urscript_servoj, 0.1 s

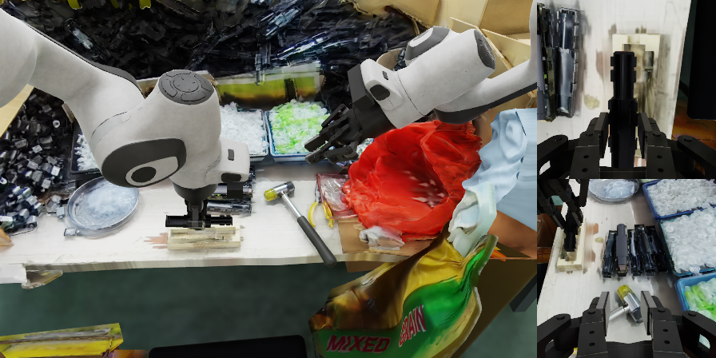R joints -23 49 42 -102 -144 212 26, 497 -142 144, 8 76 -65, 99 -10 0, 28. L joints -37 23 -8 -125 25 148 -18, 418 85 71, 16 8 -98, -99 4 -15, 25. Camera -124 -13 727, 69 -4 -72, -8 -100 -2
servoj([-0.4004, 0.8566, 0.7401, -1.7796, -2.5080, 3.6962, 0.4484]) # right
rq_move(171) # right
servoj([-0.6416, 0.3974, -0.1385, -2.1754, 0.4306, 2.5879, -0.3080]) # left
rq_move(179) # left

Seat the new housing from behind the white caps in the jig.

servoj([-0.6559, 0.4082, -0.1200, -2.2050, 0.4688, 2.6405, -0.3414]) # left
rq_move(254) # left
